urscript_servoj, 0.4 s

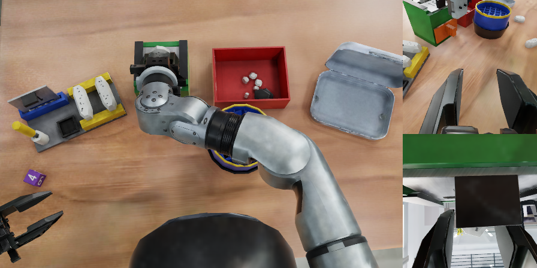R joints -99 -5 79 37 -65 -3 64, 410 78 121, 81 2 -58, 0 100 4, 34. L joints 46 62 44 -8 -60 -6 -79, 147 247 151, 48 -81 -34, -85 -53 7, 32. Camera 113 16 689, 25 -1 -97, -4 -100 0
servoj([-1.7198, -0.0814, 1.3829, 0.6544, -1.1415, -0.0489, 1.1245]) # right
rq_move(150) # right
servoj([0.8060, 1.0814, 0.7723, -0.1383, -1.0417, -0.1083, -1.3808]) # left
rq_move(155) # left

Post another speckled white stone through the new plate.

servoj([-1.7133, -0.0707, 1.3883, 0.6729, -1.1461, -0.0445, 1.1139]) # right
rq_move(255) # right
rq_move(158) # left
